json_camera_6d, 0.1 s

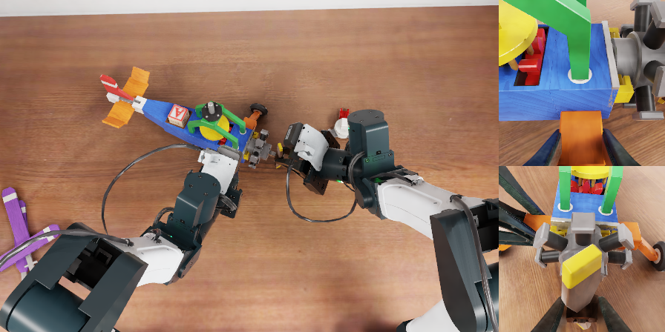R 65 -18 878, -79 -15 59, 36 -90 26, 21. L -40 5 899, 33 -56 76, 92 36 -14, 26. Camera 904, -1 -36 -93
{"right": {"position": [0.065, -0.018, 0.878], "rotation": [-0.492, -0.417, -0.764, 0.363, -0.896, 0.255], "gripper": 0.021}, "left": {"position": [-0.040, 0.005, 0.899], "rotation": [0.195, -0.745, -0.638, 0.924, 0.358, -0.136], "gripper": 0.026}}

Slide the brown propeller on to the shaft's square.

{"right": {"position": [0.063, -0.020, 0.878], "rotation": [-0.492, -0.417, -0.764, 0.364, -0.896, 0.254], "gripper": 0.000}, "left": {"position": [-0.040, 0.005, 0.899], "rotation": [0.195, -0.745, -0.639, 0.924, 0.357, -0.135], "gripper": 0.000}}
